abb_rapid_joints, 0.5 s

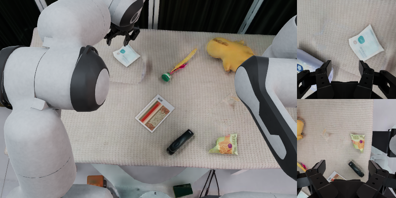R joints -1 -40 1 -154 0 112 44, 328 -253 313, -2 -1 -100, -100 -1 2, 85. L joints 2 29 -14 -103 24 120 -82, 613 183 141, -9 27 -96, 18 -94 -29, 55. Camera -8 52 1058, 39 0 -92, 4 -100 2
T_ROB_R: MoveAbsJ [-0.9,-40.0,0.7,-153.6,-0.1,112.4,44.0], vmax, fine, tool0;
T_ROB_R: g_MoveTo 85.0;
T_ROB_L: MoveAbsJ [1.7,29.0,-14.0,-102.8,24.4,119.9,-81.8], vmax, fine, tool0;
T_ROB_L: g_MoveTo 54.7;

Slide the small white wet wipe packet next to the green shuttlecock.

T_ROB_L: MoveAbsJ [-1.4,34.9,-11.3,-96.3,24.9,116.6,-91.5], vmax, fine, tool0;
T_ROB_L: g_MoveTo 55.0;
